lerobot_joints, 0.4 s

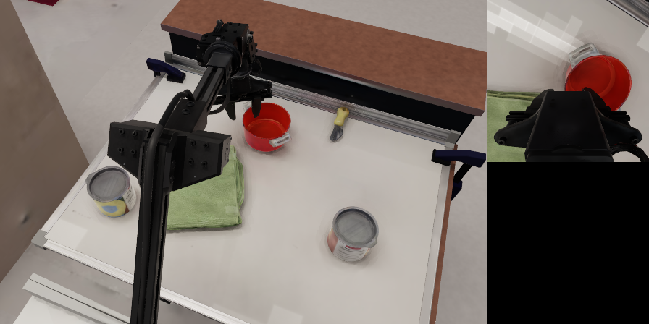R joints 9 42 -29 -2 74 -18, 450 56 78, 4 -6 -100, 45 -89 7, 32. Camera -4 -113 607, 54 20 -82, 35 -94 0
{"j1.pos": 8.6, "j2.pos": 42.2, "j3.pos": -28.7, "j4.pos": -1.8, "j5.pos": 73.9, "j6.pos": -18.0, "grip.pos": 57}

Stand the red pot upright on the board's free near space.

{"j1.pos": 8.6, "j2.pos": 43.0, "j3.pos": -27.6, "j4.pos": -2.2, "j5.pos": 72.4, "j6.pos": -17.7, "grip.pos": 55}
